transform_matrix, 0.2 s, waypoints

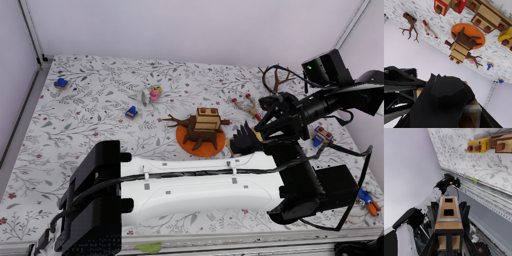R 219 -54 259, -24 86 -45, -28 -51 -81, 30. L 172 -13 250, 84 -6 -54, -23 86 -46, 63. Camera -122 206 699, 62 -18 -77, -10 -98 15
right matrix: 0.928 -0.279 -0.245 0.219 0.073 -0.508 0.858 -0.054 -0.364 -0.814 -0.452 0.259; gripper: 0.030
left matrix: -0.492 -0.232 0.839 0.172 -0.514 0.855 -0.064 -0.013 -0.703 -0.463 -0.540 0.250; gripper: 0.063

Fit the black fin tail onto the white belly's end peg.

right matrix: 0.931 -0.278 -0.238 0.221 0.068 -0.507 0.859 -0.054 -0.360 -0.816 -0.453 0.260; gripper: 0.018
left matrix: -0.484 -0.238 0.842 0.173 -0.509 0.859 -0.050 -0.010 -0.712 -0.453 -0.537 0.250; gripper: 0.051
